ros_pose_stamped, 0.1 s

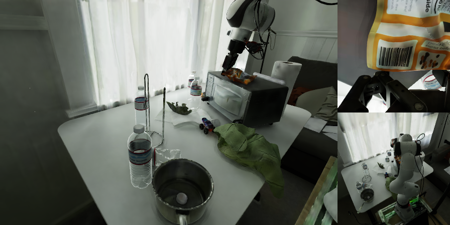R 596 -298 217, 20 6 -98, -27 96 0, 71. Camera 105 493 419, 69 -57 -45, -63 -78 3
pose: {position: {x: 0.5962, y: -0.2983, z: 0.2173}, orientation: {x: -0.138, y: 0.985, z: 0.016, w: 0.102}}
gripper: {position: 0.0710}

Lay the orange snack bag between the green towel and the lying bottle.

pose: {position: {x: 0.6057, y: -0.2965, z: 0.2476}, orientation: {x: -0.111, y: 0.989, z: -0.001, w: 0.097}}
gripper: {position: 0.0712}
